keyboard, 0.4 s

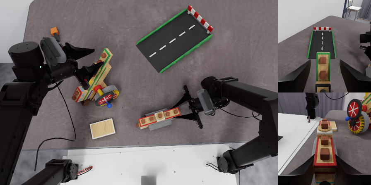R 134 683 128, -92 26 -28, -29 0 96, 31. L -134 494 266, 77 35 54, 58 -3 -81, 53. Camera 765, 0 95 30, 100 0 0

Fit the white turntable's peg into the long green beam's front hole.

R> x31 L> r1 s1
